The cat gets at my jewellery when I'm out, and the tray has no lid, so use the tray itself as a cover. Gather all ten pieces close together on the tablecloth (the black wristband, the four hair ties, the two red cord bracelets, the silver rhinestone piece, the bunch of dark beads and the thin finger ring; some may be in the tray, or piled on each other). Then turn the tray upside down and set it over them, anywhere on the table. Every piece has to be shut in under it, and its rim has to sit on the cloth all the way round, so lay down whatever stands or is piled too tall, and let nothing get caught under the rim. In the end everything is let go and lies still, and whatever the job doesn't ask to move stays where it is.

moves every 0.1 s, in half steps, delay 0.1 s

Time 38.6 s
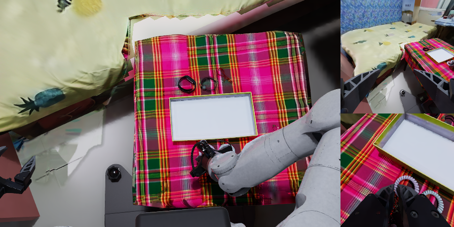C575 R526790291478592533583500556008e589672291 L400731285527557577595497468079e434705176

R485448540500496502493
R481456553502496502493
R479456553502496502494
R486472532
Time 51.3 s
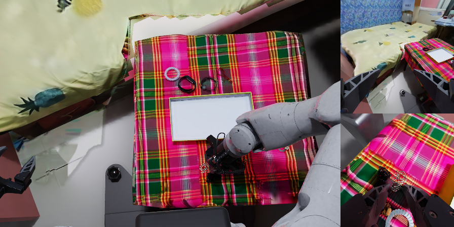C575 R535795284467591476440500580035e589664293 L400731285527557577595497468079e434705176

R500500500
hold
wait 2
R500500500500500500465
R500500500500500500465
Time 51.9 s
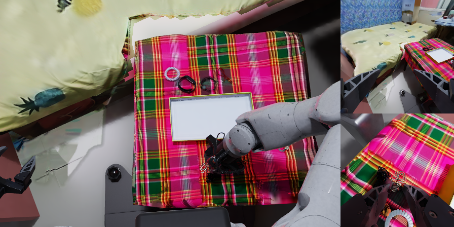C575 R534795284467591476440500580028e589663293 L400731285527557577595497468079e434705176

R500500500500500500479
R500500500500500500479
R500500500500500500479
R500462500
R500424500
R498426529502512502490
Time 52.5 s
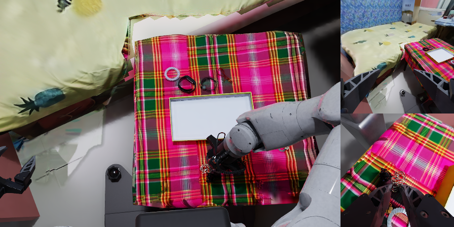C575 R534790283468591475440501580022e591661292 L400731285527557577595497468079e434705176

R499446551502524502490
R501456556502528500490
R497456557502528500490
R497454557502528502490
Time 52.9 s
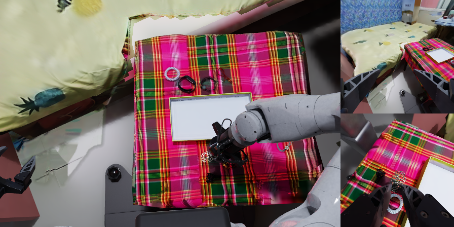C575 R535779292464592481455501589022e597652289 L400731285527557577595497468079e434705176

R497454557502528502490
R499472534500516502490
R496488513
hold
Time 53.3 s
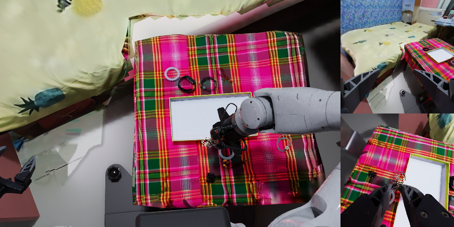C575 R535772300461591487469500595022e600649286 L400731285527557577595497468079e434705176

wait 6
R501502506e498500500
R503506520504500497490e495504505
R503510540505502495490e489508510
R504514558505502495490e484514514
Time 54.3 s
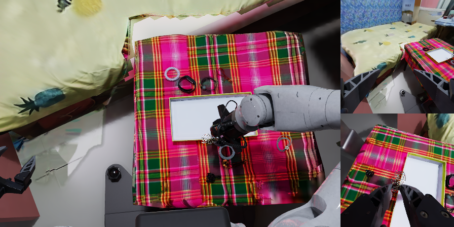C575 R535773303462592489469499595022e599650286 L400731285527557577595497468079e434705176

R504516578507502493490e478520517
R502518593509504493490e474524520
R498516603511506494490e469530522
R494516608511508494490e467534523
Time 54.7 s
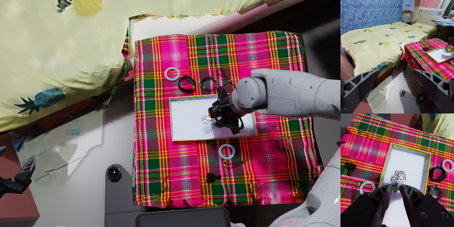C575 R536775321466594495472494596022e595654290 L400731285527557577595497468079e434705176

R489512612510510497490e462538521
R487510613510514499490e458544520
R484508609508516499490e456546518
R483508599506518501490e454550516
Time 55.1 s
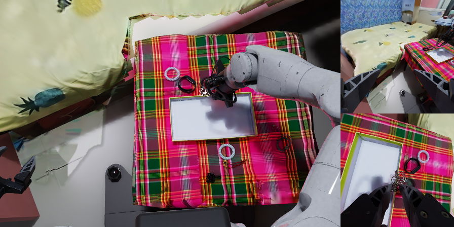C575 R534776345468595505480488597022e587661294 L400731285527557577595497468079e434705176

R484510593504520503490e453552512
R488512580501522504490e453556508
R491516568499524506490e452556504
R497522553497526506490e454554500
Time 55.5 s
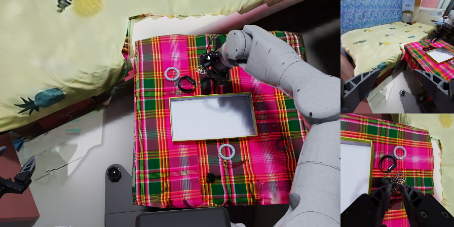C575 R531777364467594512495485599022e578671296 L400731285527557577595497468079e434705176

R505526536495528509490e457552496
R509530521493528509490e461548493
R513536508489526508490e459548491
R514538498489524508490e458544489
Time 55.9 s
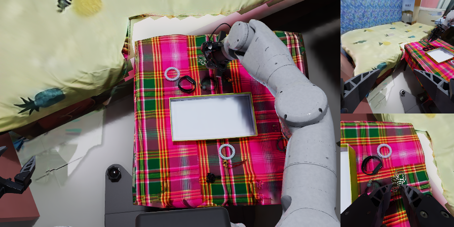C575 R533781372464592516515489598022e570680296 L400731285527557577595497468079e434705176

R515538490491522505490e468538488
R516536484491520505490e474532489
R510530481491516505490e474526489
R510526483492512503490e477520491
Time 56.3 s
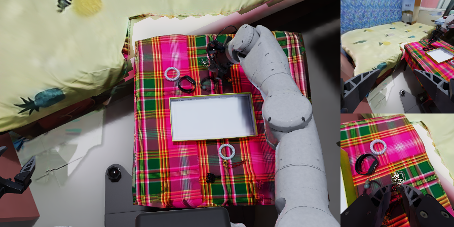C575 R536787371462591515530497595022e564687294 L400731285527557577595497468079e434705176

R505516489494506503490e479514495
R501510492e486508498
R499506496e500502498
R499506496e510500501
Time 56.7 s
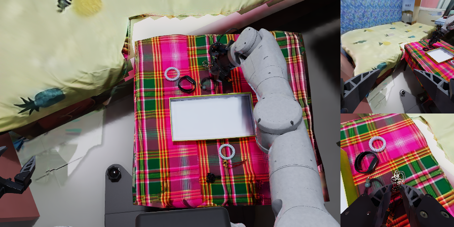C575 R537789369461591514534500594022e560690293 L400731285527557577595497468079e434705176

R497504496e512498500
R496504497e516498500
R496504497e516496500
R497502496e518496502
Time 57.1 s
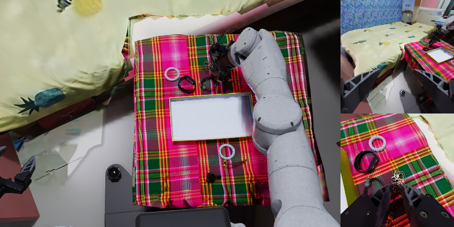C575 R537790369462591514534500594022e559690293 L400731285527557577595497468079e434705176

Re520496501
R506502499
R501498504
Re512494502
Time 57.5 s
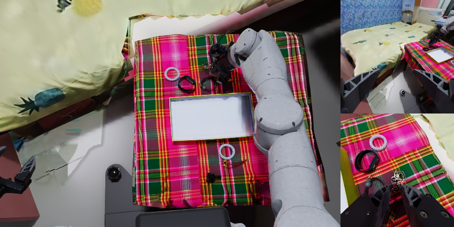C575 R537790369462591514534500594022e560690292 L400731285527557577595497468079e434705176

Re516496502
Re516496502
Re514496502
Re514496502
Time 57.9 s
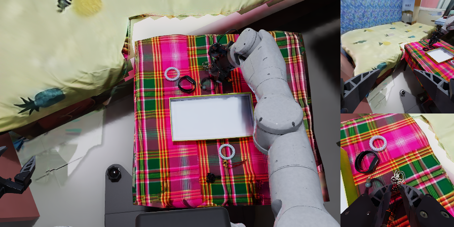C575 R537790369461591514534500594022e559690293 L400731285527557577595497468079e434705176

R503504504500492500490
R502502502506488497490
R502504500504492497490
hold
R502502498
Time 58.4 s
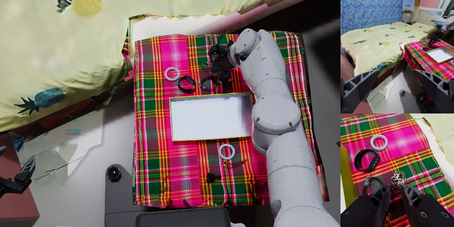C575 R537790369461591515529497596022e559690292 L400731285527557577595497468079e434705176

R502502498
R502504498
R502502498
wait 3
R500500502500502500490e504500499
R503498510502508502490e520498499
R508496517503516504490e544494500
R514494514503522506490e560490498
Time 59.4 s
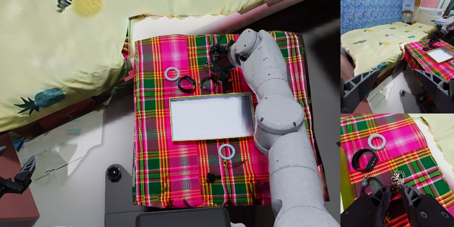C575 R538790371462591517533496594022e562690292 L400731285527557577595497468079e434705176

R517496508501526504490e580484493
R531498492498524500490e580480491
R528496482496524501490e575480488
R530498470494520499490e567482485
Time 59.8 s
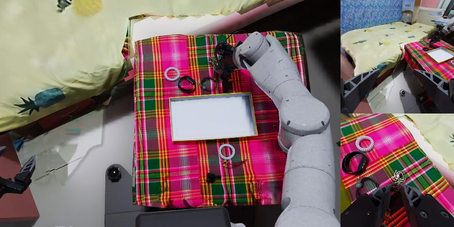C575 R543790371464590524551497586021e574688291 L400731285527557577595497468079e434705176

R523498473494516499490e549484487
R512498480496508499490e529490492
R503496494e512494496
R498496500
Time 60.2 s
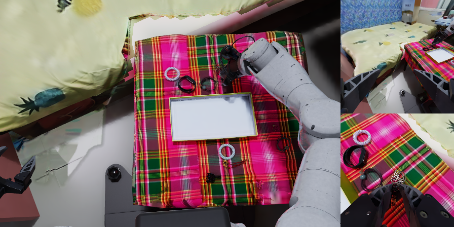C575 R547790366468592524559500581021e583685289 L400731285527557577595497468079e434705176

R498496502
R498496502
R498496502
hold
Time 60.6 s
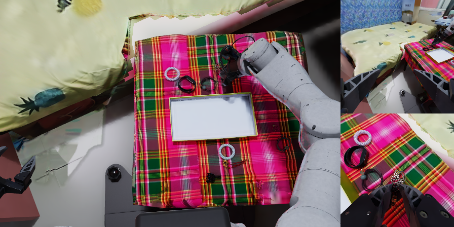C575 R547790366467591524559500581021e583685289 L400731285527557577595497468079e434705176

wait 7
R500510500
R500520500
R501522496
R501516494
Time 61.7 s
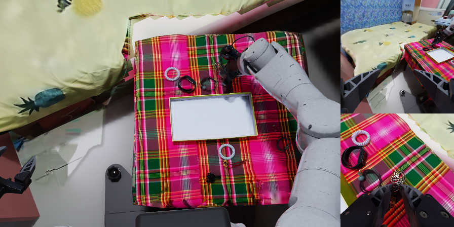C575 R547791367467591525559499581021e582686289 L400731285527557577595497468079e434705176

R502508498498500500514
R500506498498500500513
R500504498500500500510
R499504496
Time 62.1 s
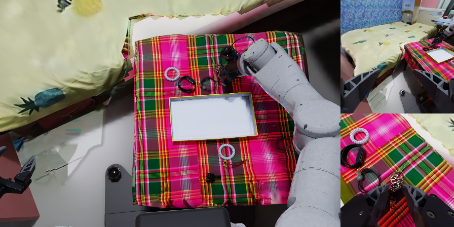C575 R547793367467591524559500581032e581687289 L400731285527557577595497468079e434705176

R499504496
R499504496
hold
R500486500
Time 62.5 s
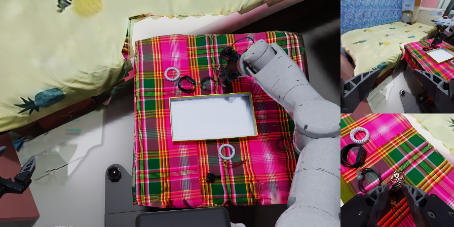C575 R547793366467591524559500581033e582687289 L400731285527557577595497468079e434705176

R500470500
R496448472502488500514
R490434441502476502514
R492432422500472502507
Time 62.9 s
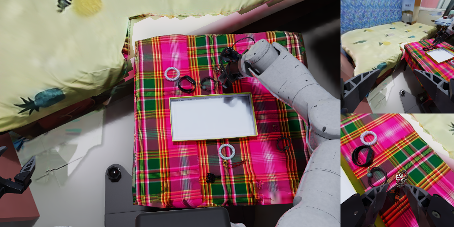C575 R546786361466591522554500584043e589682287 L400731285527557577595497468079e434705176

R492432422500474500500
R490432425500472500500
R488432425502472500500
R492432424502474500500
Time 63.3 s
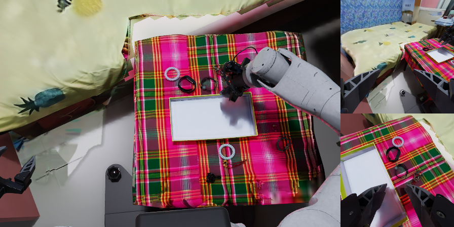C575 R545773345462592514536500593046e604672280 L400731285527557577595497468079e434705176

R490432423500472502500
R494458458500484500500
R499484490
hold
